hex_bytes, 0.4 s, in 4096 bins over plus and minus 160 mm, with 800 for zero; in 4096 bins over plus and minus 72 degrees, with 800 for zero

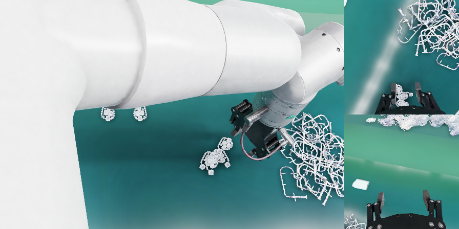R 508 558 360, -26 58 77, 94 -3 33, 71. L 264 666 230, 10 100 -1, 56 -6 -82, 35. Camera 703, 20 91 36, 98 -21 0

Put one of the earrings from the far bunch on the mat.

8008008008008008000007F97F380080F7EF7E9836
